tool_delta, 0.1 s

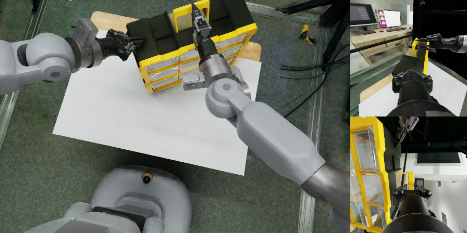R 57 640 431, -24 18 95, -5 -98 17, 27. L -90 694 367, 61 63 48, 62 0 -79, 5. Camera 1014, 1 98 18, 100 -1 0

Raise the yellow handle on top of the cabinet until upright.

R499497494490500502493 L492500501500498499499
